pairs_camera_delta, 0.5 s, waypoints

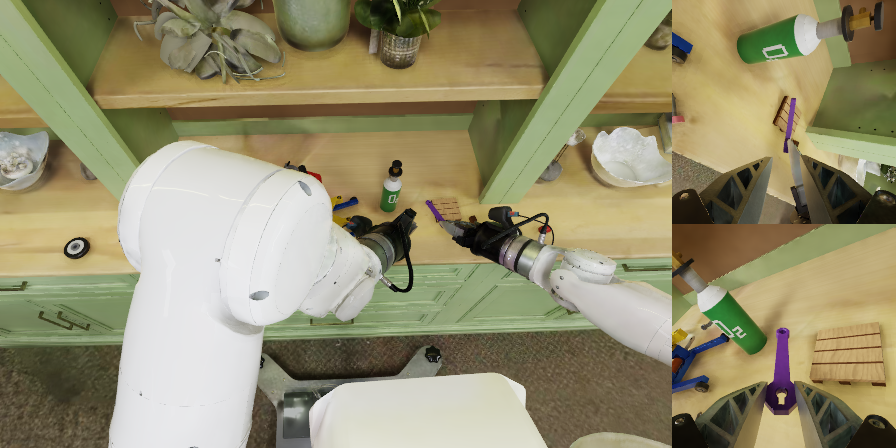R 265 5 869, -58 -34 74, 80 -7 60, 24. L 157 12 776, 53 -25 81, 43 -75 -51, 21. Camera 809, 0 -50 -87

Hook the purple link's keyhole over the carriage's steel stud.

R: position x=-19 y=-1 z=-2 rotation rx=-1.8 ry=-6.8 rz=-3.7 grip=-24 | L: position x=+29 y=-6 z=+41 rotation rx=+4.0 ry=+1.5 rz=+2.8 grip=-1
